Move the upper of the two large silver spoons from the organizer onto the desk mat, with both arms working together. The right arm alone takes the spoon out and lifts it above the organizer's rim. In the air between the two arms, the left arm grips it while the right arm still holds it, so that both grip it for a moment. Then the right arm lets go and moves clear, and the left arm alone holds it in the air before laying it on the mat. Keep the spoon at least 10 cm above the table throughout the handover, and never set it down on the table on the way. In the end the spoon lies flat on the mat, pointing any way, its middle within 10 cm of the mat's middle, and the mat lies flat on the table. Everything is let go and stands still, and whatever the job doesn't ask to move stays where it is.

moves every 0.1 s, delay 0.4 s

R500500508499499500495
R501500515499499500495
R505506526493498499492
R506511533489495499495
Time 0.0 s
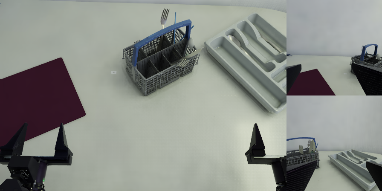C563 R581657313500506600600501500088 L435657312502504600600496498088

R510512537487495499493
R512512540486494499495
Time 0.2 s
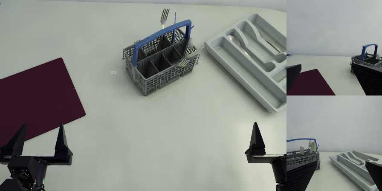C563 R580656316498504600600501502084 L435657312502504600600496498088

R513512541486494499492
R514512540488495499494
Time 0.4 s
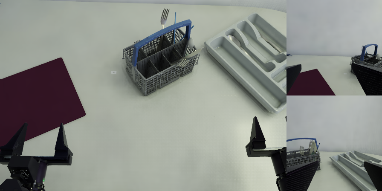C563 R580656321495509599600499506079 L435657312502504600600496498088

R514511538489495499492
R513510537490495499494
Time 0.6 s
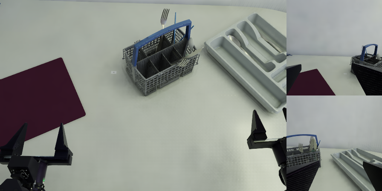C563 R581658327490516598599498511075 L435657312502504600600496498088

R514509536491495499492
R513510536491495499495
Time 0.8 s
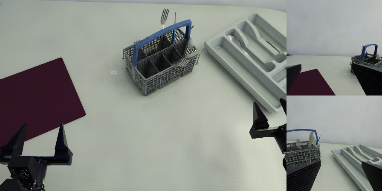C563 R583660334486524596599498515070 L435657312502504600600496498088

R514511536491496499492
R513510536491495499494
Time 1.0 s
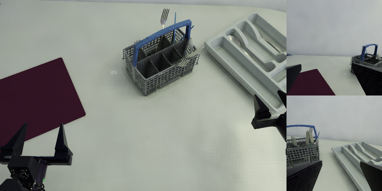C563 R585662341482531594598497520065 L435657312502504600600496498088

R514511535491495500492
R514511535491495500495
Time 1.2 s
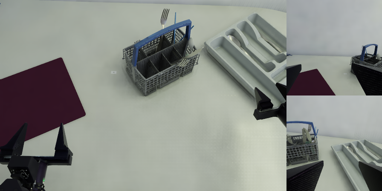C563 R586663347479536591597497524061 L435657312502504600600496498088

R514512535491495499492
R514511536492495499495
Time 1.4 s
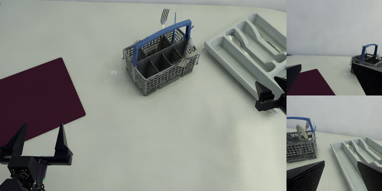C563 R588665354476542587596497528056 L435657312502504600600496498088

R514511536492495499492
R514513535492495499494
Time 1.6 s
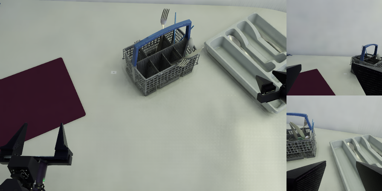C563 R590668360472547584595498532051 L435657312502504600600496498088

R513514535491495499492
R512515535491495499495
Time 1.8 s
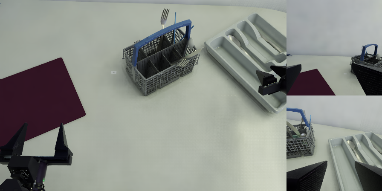C563 R592670366470553579593499536047 L435657312502504600600496498088

R511515535491494499492
R510516535491494499494
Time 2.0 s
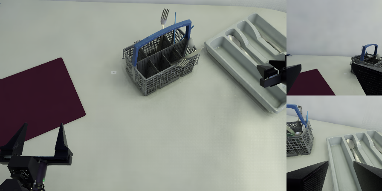C563 R593672373467557575592500540042 L435657312502504600600496498088

R509517534491494499495
R507519534490493499500
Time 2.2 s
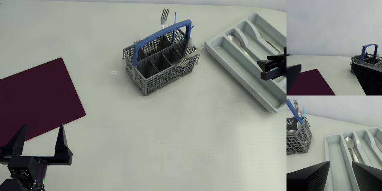C563 R595675379465563570590501544037 L435657312502504600600496498088

R504513523494496499500
R503512521496497499500
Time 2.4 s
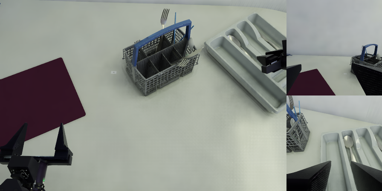C563 R597678384463568564588503547032 L435657312502504600600496498088

R502513519496497499500
R502514521496497499500
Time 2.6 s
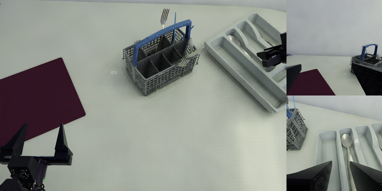C563 R598681390461572557586506551030 L435657312502504600600496498088

R501511513497499499500
R501509510
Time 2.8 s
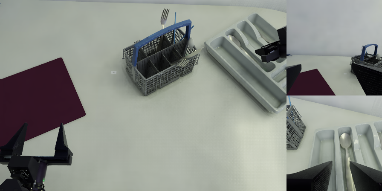C563 R598683393459574553584508553030 L435657312502504600600496498088

R500508509
R499507509
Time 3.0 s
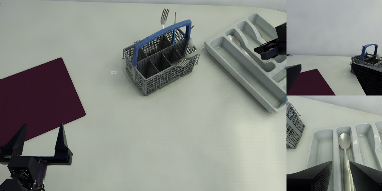C563 R598685397459576551583509555030 L435657312502504600600496498088

R499509507
R499509506
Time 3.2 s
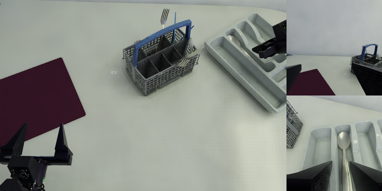C563 R598687399459576550583508555030 L435657312502504600600496498088

R500508505
R499508505
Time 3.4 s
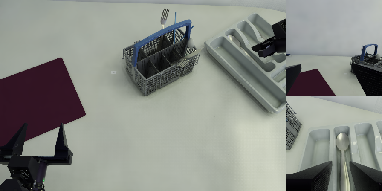C563 R598688400459576550583508556030 L435657312502504600600496498088

R499507505
R499505504
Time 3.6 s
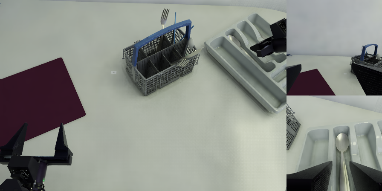C563 R598689401459576550583508556030 L435657312502504600600496498088

R500503502
hold
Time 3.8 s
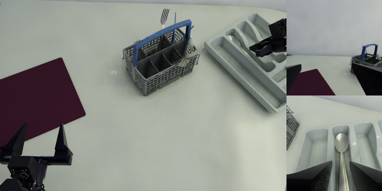C563 R597690402459576550583508555030 L435657312502504600600496498088

hold
hold
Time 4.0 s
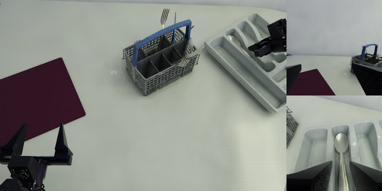C563 R597691403459576550583508556030 L435657312502504600600496498088

hold
hold
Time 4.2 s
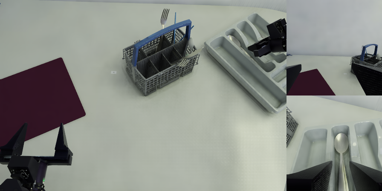C563 R597691403459576550583508556030 L435657312502504600600496498088

hold
hold
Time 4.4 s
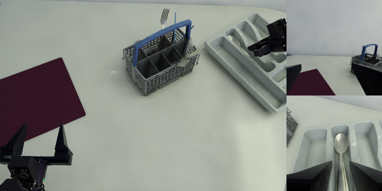C563 R597692403459576550583508555030 L435657312502504600600496498088

hold
R497504504500500500481
R493509508500500500481
R492513509500500501489
R493513507
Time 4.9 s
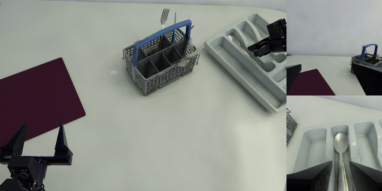C563 R597692403460576550583508555026 L435657312502504600600496498088

R496511505
R497508505
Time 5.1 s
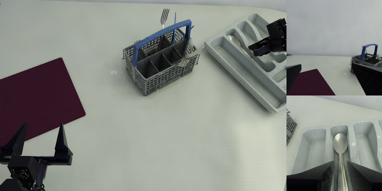C563 R596693404460576550583508554013 L435657312502504600600496498088

R497506504
R499506503
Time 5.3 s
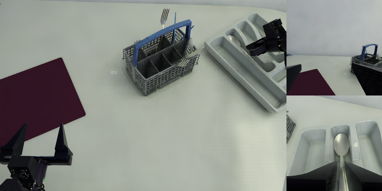C563 R595696405459577550583509554012 L435657312502504600600496498088

R500507502
R500508502
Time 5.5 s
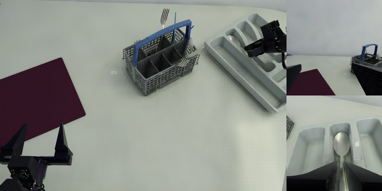C563 R594697406459576550583509554012 L435657312502504600600496498088

R500505501
R499503500
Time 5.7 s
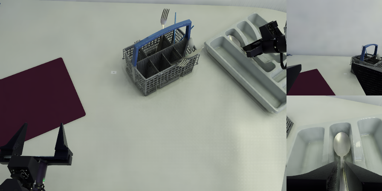C563 R594698406459576550583509555012 L435657312502504600600496498088

hold
hold
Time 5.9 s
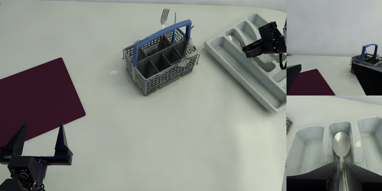C563 R594699407459576550583509555012 L435657312502504600600496498088

hold
hold
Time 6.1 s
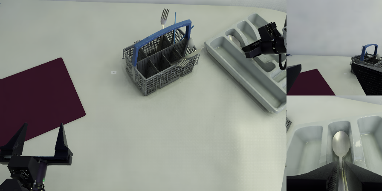C563 R594700407459576550583509555012 L435657312502504600600496498088

R500502501
R500504502
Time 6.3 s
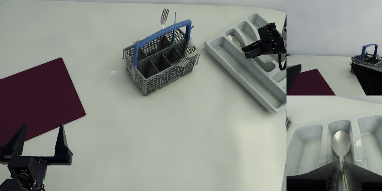C563 R594700407459576550583509555012 L435657312502504600600496498088

R499505501
R499506501
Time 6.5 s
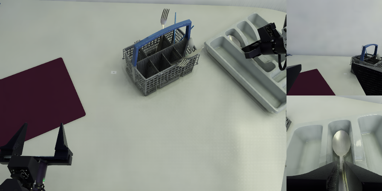C563 R594701407459576550583509555012 L435657312502504600600496498088

R500503500
R500502500
R500502500500499500488
